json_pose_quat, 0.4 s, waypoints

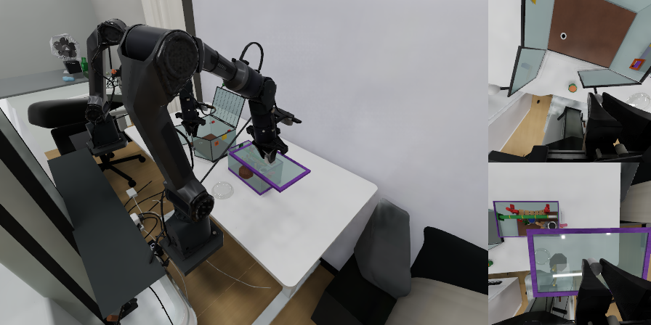R 281 -283 254, 24 -2 -97, -7 -100 0, 22. L 282 146 149, 1 0 -100, 30 -95 0, 17. Camera -149 -625 653, 55 57 -61, 72 -69 0
{"right": {"position": [0.281, -0.283, 0.254], "rotation": [0.004, 0.992, -0.035, 0.119], "gripper": 0.022}, "left": {"position": [0.282, 0.146, 0.149], "rotation": [0.001, -0.989, -0.151, -0.005], "gripper": 0.017}}

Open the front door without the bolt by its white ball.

{"right": {"gripper": 0.000}, "left": {"position": [0.243, 0.086, 0.149], "rotation": [-0.006, -0.944, -0.330, -0.003], "gripper": 0.004}}
